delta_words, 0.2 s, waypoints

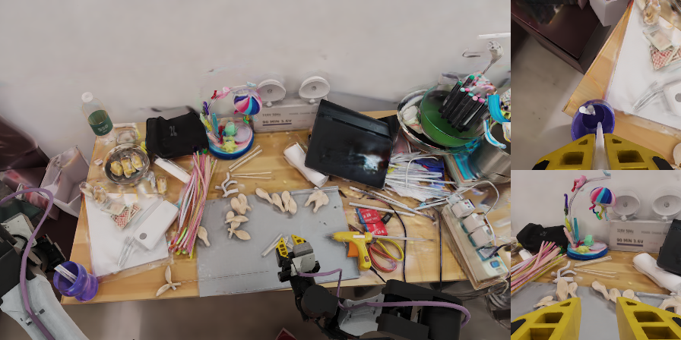R 82 901 314, -28 1 96, 96 -1 28, 24. L -464 805 247, -29 86 42, 80 -2 60, 6. Camera 1061, 0 87 50, 100 0 0

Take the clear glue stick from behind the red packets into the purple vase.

R right 0 open 1 L left 3 down 22 near 1 tipaway 1 ccw 1 tipleft 3 close 6
